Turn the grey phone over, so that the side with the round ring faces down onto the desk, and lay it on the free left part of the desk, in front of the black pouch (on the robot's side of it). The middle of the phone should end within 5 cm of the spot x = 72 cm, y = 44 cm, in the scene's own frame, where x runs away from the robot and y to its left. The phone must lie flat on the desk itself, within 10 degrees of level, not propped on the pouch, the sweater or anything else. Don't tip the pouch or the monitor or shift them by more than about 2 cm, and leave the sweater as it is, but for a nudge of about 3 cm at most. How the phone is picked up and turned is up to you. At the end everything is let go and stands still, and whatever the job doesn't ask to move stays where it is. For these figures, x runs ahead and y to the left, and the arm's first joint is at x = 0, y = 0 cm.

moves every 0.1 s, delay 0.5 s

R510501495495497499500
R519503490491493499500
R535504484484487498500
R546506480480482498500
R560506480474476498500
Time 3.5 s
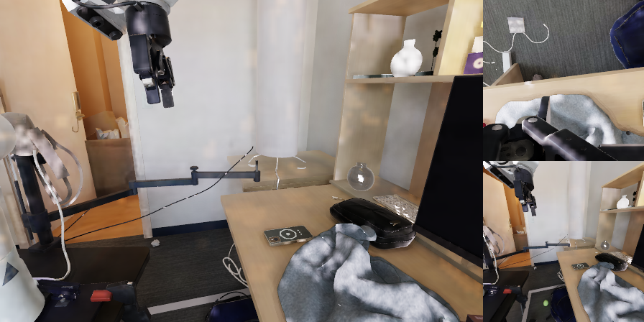C517 R465512367513598485497516599088e345451334

R570506480471472499500
R577506487469468501500
R580508493468466502500
R580510503468465504500
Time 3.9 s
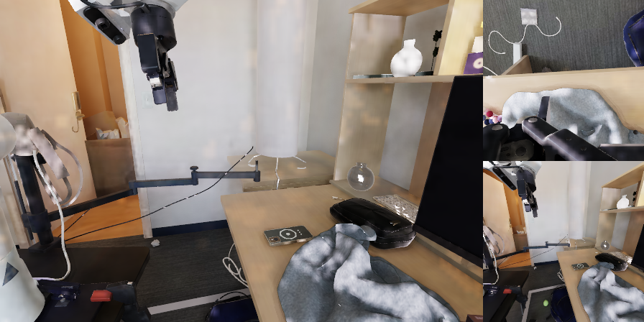C517 R471513363518595474489528596088e349449336

R579513509469464505500
R576517518470463506500
R574520524471462507500
R569525530472461508500
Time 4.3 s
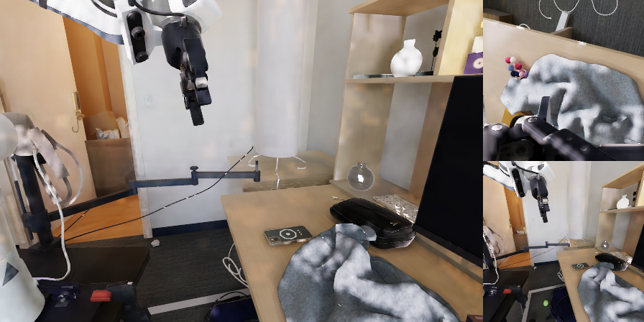C517 R488515358530585456468552579088e359445339

R565529535473461509500
R559535540473461510500
R555539543474462510500
R549544547475462510500
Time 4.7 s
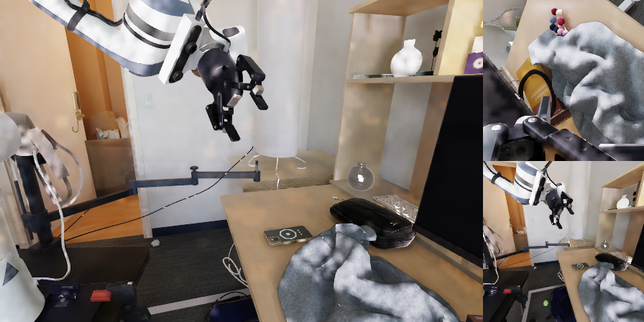C517 R511521361549567444442573536088e378441344

R545548549476462511500
R538553550477462511500
R533556551477462512500
R525560552478462512500
